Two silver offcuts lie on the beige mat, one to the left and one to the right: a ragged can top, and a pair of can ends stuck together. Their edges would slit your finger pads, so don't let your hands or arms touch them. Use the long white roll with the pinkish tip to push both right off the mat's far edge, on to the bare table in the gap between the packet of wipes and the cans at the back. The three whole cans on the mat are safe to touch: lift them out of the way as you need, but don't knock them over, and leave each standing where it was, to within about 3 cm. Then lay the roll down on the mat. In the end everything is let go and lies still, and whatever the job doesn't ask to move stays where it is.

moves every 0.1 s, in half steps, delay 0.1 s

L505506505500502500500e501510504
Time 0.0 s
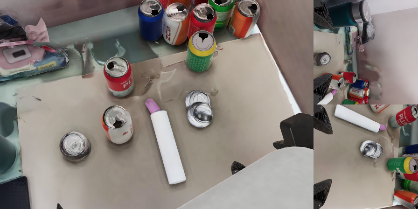C570 R548696294473583550591504542093e592642192 L444664267491529595600500510092e467608130

L519524521500508500500e504536515
L538548545500514500500e506570531
L556564568500520500500e508596549
L571568586500526498500e509608568
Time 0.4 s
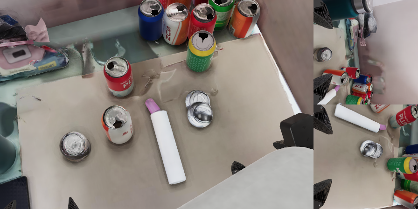C570 R548696294473583550591504542093e592642192 L450671273498530595600500502092e468616134

L580564599500528498500e507610582
L581552603500528498500e504600589
L578538595500526500500e501584587
L562526579502522500500e501562573
